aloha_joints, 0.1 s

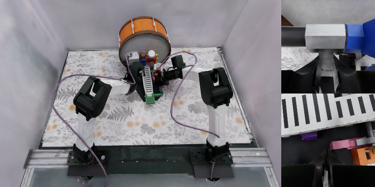R joints 16 128 84 -12 -52 -56, 446 -58 24, 10 85 -52, 99 -7 9, 0. L joints -34 121 72 26 -38 -14, 510 86 88, 94 12 -31, 12 -99 -1, 19. Camera -126 23 853, 51 2 -86, 0 -100 -2
[-0.590, 2.119, 1.258, 0.460, -0.669, -0.251, 0.21, 0.278, 2.242, 1.466, -0.212, -0.914, -0.976, 0.00]

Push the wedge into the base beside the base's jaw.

[-0.585, 2.127, 1.266, 0.474, -0.679, -0.243, 0.00, 0.281, 2.236, 1.467, -0.219, -0.948, -0.975, 0.00]
